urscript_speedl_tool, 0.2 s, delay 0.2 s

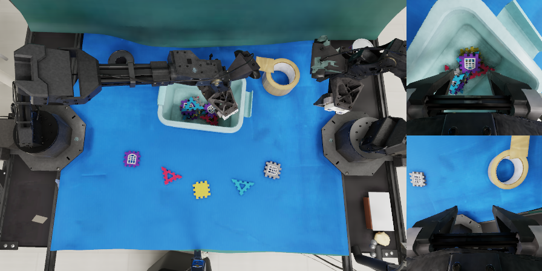R 317 629 257, -22 97 4, 19 0 98, 60. L 55 732 265, 10 99 3, 56 -3 -83, 61. Camera 819, 2 98 21, 100 -2 0

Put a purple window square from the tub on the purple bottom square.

speedl(in_tool([0.000, 0.000, 0.000, 0.00, 0.00, 0.00]), a=5) # right
rq_move(0) # right
speedl(in_tool([0.003, 0.007, 0.039, -0.02, 0.03, 0.00]), a=5) # left
rq_move(0) # left
